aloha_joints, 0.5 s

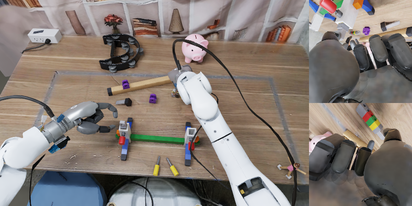R joints -33 -11 -29 -91 -89 -1 58, 629 -85 63, 4 -25 -97, -100 -7 -3, 30, tips -38 -145 234, -36 -183 234, -9 -140 134, 11 -142 126, 27 -153 114. L joints 78 33 -9 -117 17 -13 -32, 435 146 147, -2 -73 -68, 100 -2 0, 28, tips -40 150 227, -39 186 228, -13 148 138, 9 151 137, 24 157 119. Camera 111 -3 786, 53 2 -85, 3 -100 0
[1.366, 0.581, -0.164, -2.034, 0.301, -0.235, -0.550, 0.30, -0.040, 0.150, 0.227, -0.039, 0.186, 0.228, -0.013, 0.148, 0.138, 0.009, 0.151, 0.137, 0.024, 0.157, 0.119, -0.575, -0.195, -0.498, -1.593, -1.556, -0.021, 1.017, 0.31, -0.038, -0.145, 0.234, -0.036, -0.183, 0.234, -0.009, -0.140, 0.134, 0.011, -0.142, 0.126, 0.027, -0.153, 0.114]

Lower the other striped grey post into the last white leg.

[1.366, 0.581, -0.164, -2.034, 0.301, -0.235, -0.550, 0.33, -0.040, 0.150, 0.227, -0.039, 0.185, 0.227, -0.013, 0.148, 0.138, 0.009, 0.151, 0.137, 0.024, 0.157, 0.119, -0.517, -0.154, -0.511, -1.479, -1.570, -0.047, 1.001, 0.34, -0.038, -0.146, 0.234, -0.036, -0.183, 0.234, -0.009, -0.140, 0.134, 0.011, -0.142, 0.126, 0.027, -0.153, 0.114]
